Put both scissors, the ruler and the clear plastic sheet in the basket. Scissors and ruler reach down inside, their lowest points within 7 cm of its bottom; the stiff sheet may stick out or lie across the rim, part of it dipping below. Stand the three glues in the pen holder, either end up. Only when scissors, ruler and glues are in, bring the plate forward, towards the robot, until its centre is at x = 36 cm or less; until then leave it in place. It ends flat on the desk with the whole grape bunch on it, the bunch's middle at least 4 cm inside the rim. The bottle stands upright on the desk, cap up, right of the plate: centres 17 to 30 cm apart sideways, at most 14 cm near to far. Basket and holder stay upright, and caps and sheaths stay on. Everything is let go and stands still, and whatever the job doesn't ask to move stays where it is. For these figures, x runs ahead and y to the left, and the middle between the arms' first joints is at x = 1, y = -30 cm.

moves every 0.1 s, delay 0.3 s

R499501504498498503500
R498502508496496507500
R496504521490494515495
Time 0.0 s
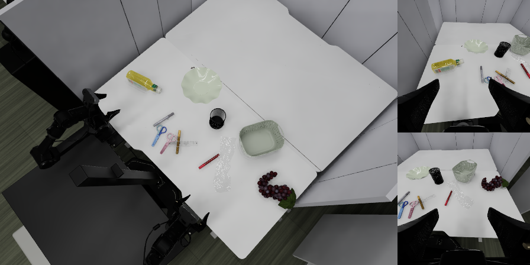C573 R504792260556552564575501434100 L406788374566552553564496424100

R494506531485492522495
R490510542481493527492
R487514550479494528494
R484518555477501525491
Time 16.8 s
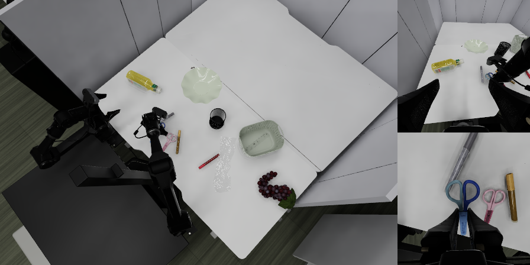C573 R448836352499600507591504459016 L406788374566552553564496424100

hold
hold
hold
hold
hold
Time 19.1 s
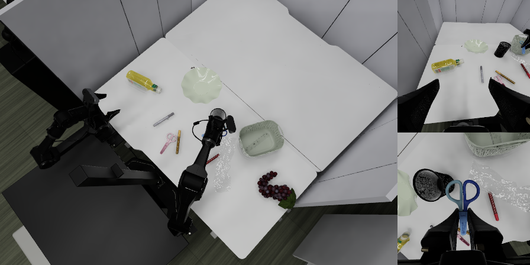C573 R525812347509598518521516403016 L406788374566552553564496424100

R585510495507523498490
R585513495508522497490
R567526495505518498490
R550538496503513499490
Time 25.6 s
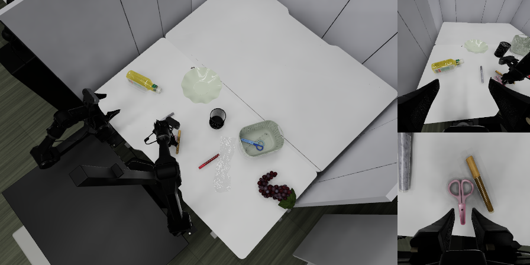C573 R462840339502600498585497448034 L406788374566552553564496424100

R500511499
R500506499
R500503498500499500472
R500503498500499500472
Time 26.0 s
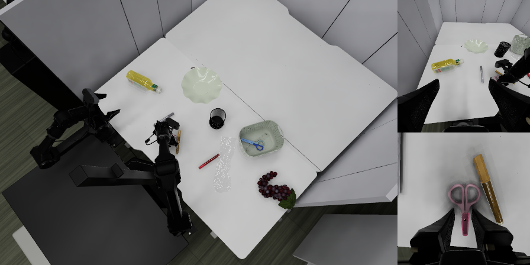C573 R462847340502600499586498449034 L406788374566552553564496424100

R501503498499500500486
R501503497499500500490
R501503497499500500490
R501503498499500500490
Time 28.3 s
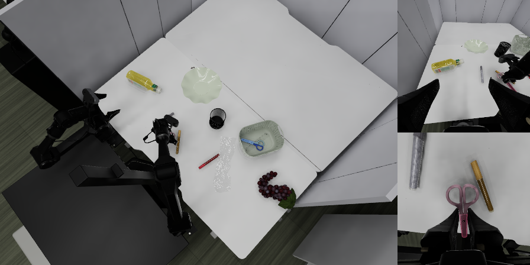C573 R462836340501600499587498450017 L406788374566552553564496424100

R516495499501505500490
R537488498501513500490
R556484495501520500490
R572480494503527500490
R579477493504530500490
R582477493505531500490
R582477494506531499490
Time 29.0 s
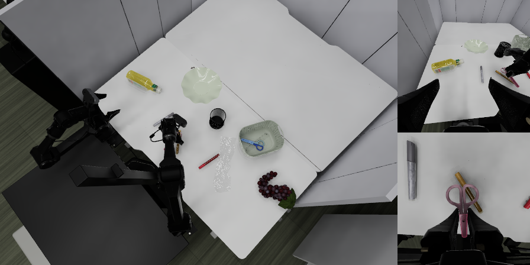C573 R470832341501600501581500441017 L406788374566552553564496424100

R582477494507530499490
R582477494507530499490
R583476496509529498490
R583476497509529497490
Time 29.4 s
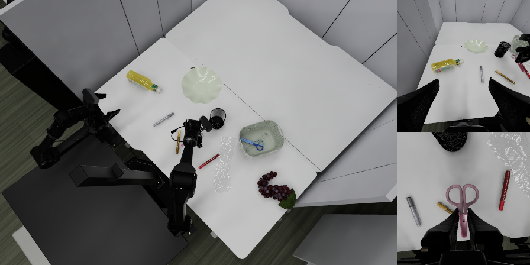C573 R496823341502600507555505417017 L406788374566552553564496424100

R584479498510527496490
R585482499510527496490
R586492500509525496490
R587498501508524497490
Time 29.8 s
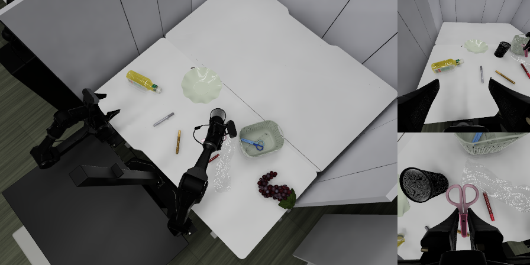C573 R526814342508598517521515403017 L406788374566552553564496424100

R586508504507522497490
R585516506507521497490
R570530506505517498490
R555541504503513499490
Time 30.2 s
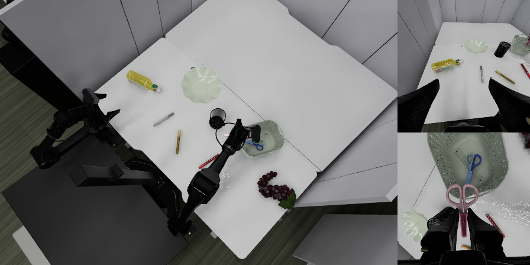C573 R555810344518595524493526404017 L406788374566552553564496424100

R532553502499508501490
R517560502497504502490
R509557501497501502490
R507552501497500501490
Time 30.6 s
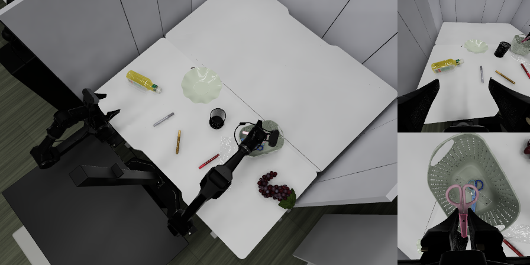C573 R576819346523594525475531408017 L406788374566552553564496424100

R505537501
R505527501499500500490
R505516500
R505509500
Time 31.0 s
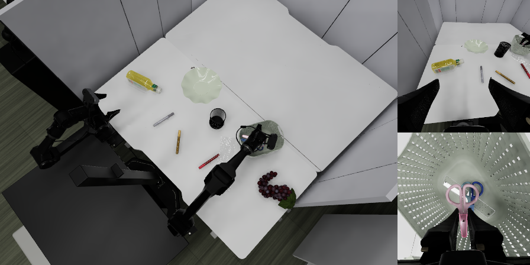C573 R578835346520596521472526408017 L406788374566552553564496424100

R505505501500500498519
R505504501501500498519
R505504501501500498512
R504504500
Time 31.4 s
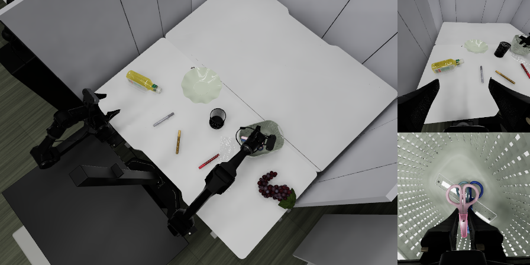C573 R578841346519596519472524407020 L406788374566552553564496424100

R502504498
R501504498
R500503498
R500502498
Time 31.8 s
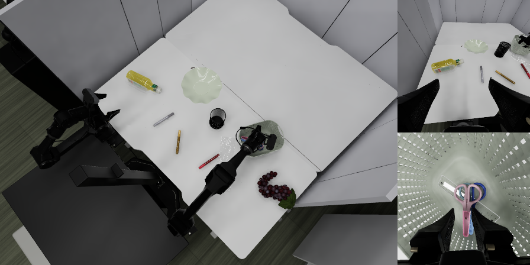C573 R579841347521596521472526408034 L406788374566552553564496424100

hold
hold
hold
hold
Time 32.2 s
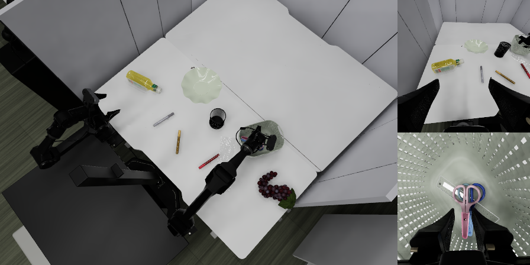C573 R579842347521596520472526407034 L406788374566552553564496424100

R498492500
R496485499
R490464497
R485445496501500499500
R476430494501497498500
R468424492501494497500
R452434488500487496500
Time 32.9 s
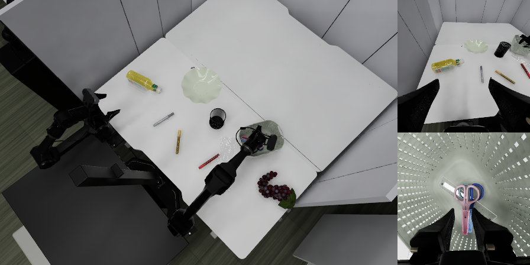C573 R579837346521595521472526408034 L406788374566552553564496424100

R441444484498480496500
R431467478495475497500
R427483475493473498500
R425501473492472499500
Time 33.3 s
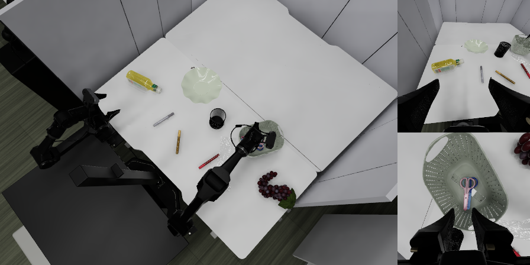C573 R569814341523594524481528406034 L406788374566552553564496424100

R426513472491471500500
R433528475489470502500
R438540477488470503500
R449548481487472504500
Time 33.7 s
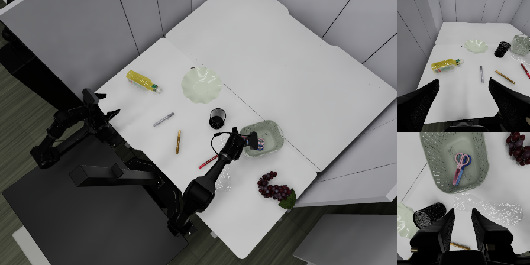C573 R545809330517596521510520402034 L406788374566552553564496424100

R457552485487475505500
R469546490488480505500
R475543493489484505500
R483530496493489504500
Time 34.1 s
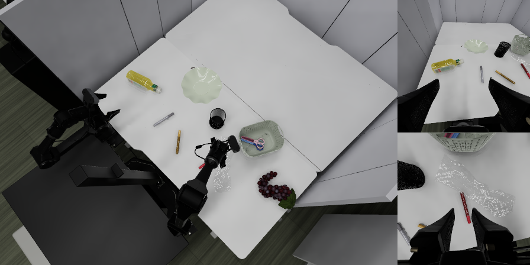C573 R526822320508599511541507409034 L406788374566552553564496424100

R487521497495492503500
R492510499498496502500
R494505501
R495502501
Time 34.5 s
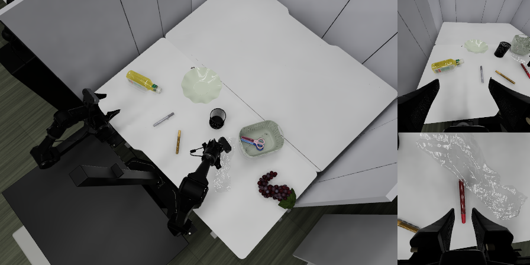C573 R519835317502600500556499417034 L406788374566552553564496424100

R495502501
R495502501
R495502501
R496502501
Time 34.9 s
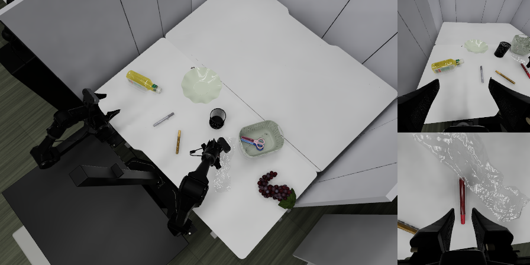C573 R519836316501600499558499418034 L406788374566552553564496424100

R497501500
R498500500
hold
hold
hold
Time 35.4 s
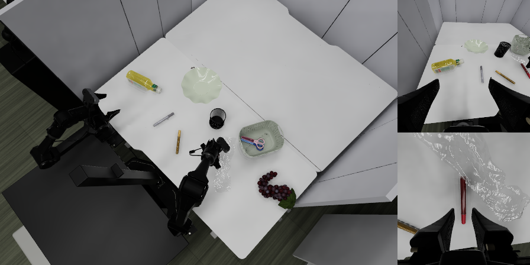C573 R518837317501600499558499419034 L406788374566552553564496424100

hold
R503506502
R506512504499501500500
R506521505
R506525506
R506521505
R505516504
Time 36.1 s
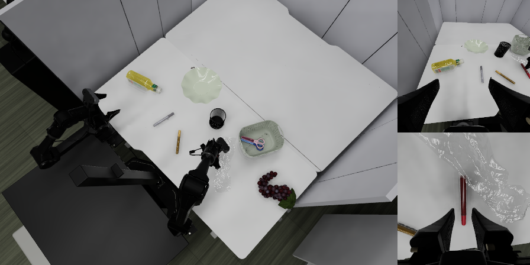C573 R517838316500600498558498419034 L406788374566552553564496424100

R503509502
R502505500
R502502500501501499472
R502501500501501499472
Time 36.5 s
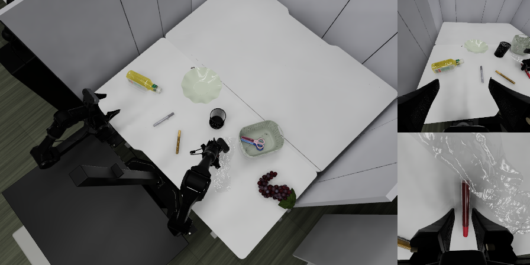C573 R518846318500600498558498419034 L406788374566552553564496424100

R502501499500501500485
R503501500500501500492
R502501500500500500493
R502500500500500500493
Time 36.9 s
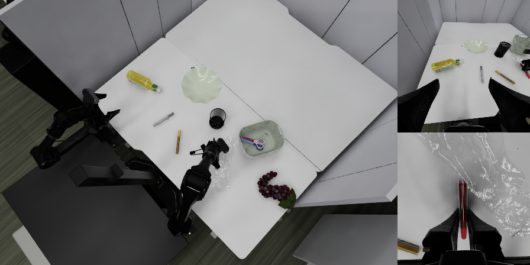C573 R518847318500600498558498419014 L406788374566552553564496424100

R501493500
R501486500
R501474500
R502462501
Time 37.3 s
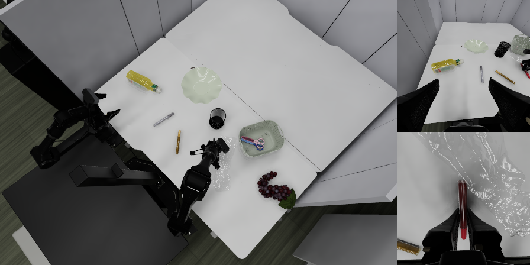C573 R518847318500600498558498419014 L406788374566552553564496424100

R502464500
R501471499
R500483499
R500489499
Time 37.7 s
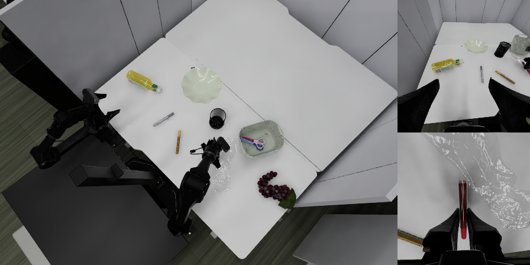C573 R518841319501600499558499419014 L406788374566552553564496424100

R501492500
R501492500
R501492500
R501493500
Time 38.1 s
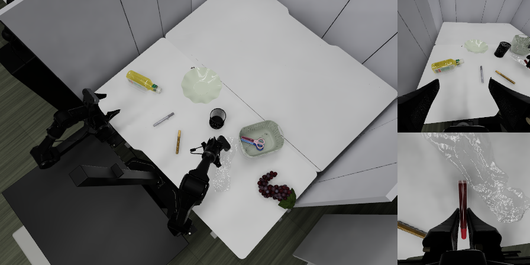C573 R518837318500600499558499419014 L406788374566552553564496424100

R501494500
R501496500
hold
hold
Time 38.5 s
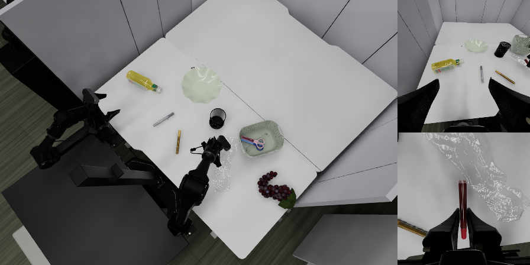C573 R518836319500600499558499419014 L406788374566552553564496424100

hold
hold
R502497504504499498490
R503493508507498496490
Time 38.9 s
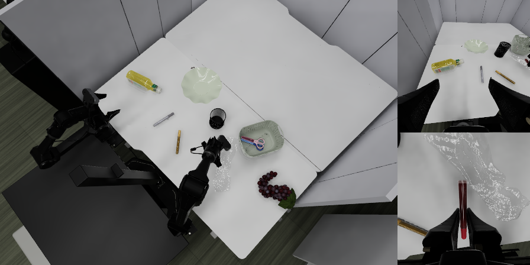C573 R519835319500600499558499418014 L406788374566552553564496424100

R507483519516494492490
R510476528523491489490
R512467539529487484490
R512461546532485481490
R512457550533485479490
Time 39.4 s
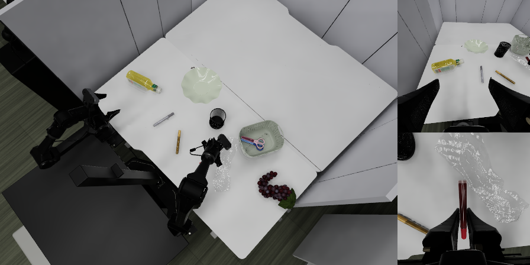C573 R520831321505600508560504420014 L406788374566552553564496424100

R511454552534484477490
R509452555533484475490
R509450556532485474490
R505451560531486473490
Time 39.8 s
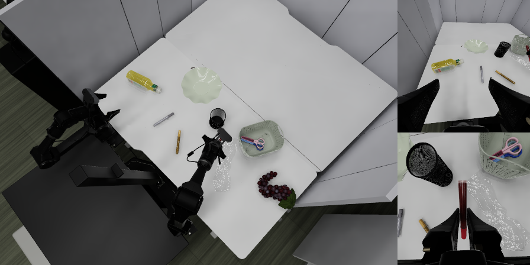C573 R525821333518591538571515431014 L406788374566552553564496424100

R503453562531485471490
R495468565527486471490
R488479567525487472490
R488503550518491480490
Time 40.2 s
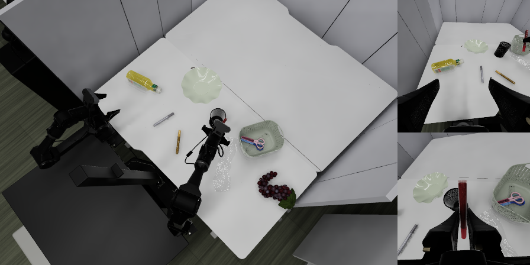C573 R529807350530564571584517449014 L406788374566552553564496424100

R491522533512494487490
R494533516507497494490
R495536508504498496490
R495528504503498498490
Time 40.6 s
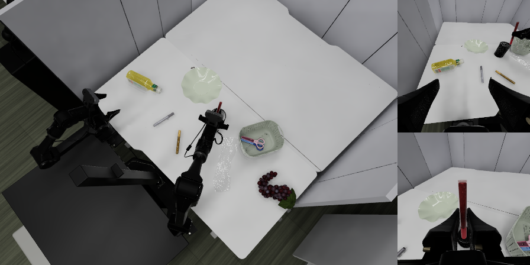C573 R528802371531534588594502466014 L406788374566552553564496424100

R494520503502498498490
R494510503502498498490
R495504502502499499490
R495502502502499499519
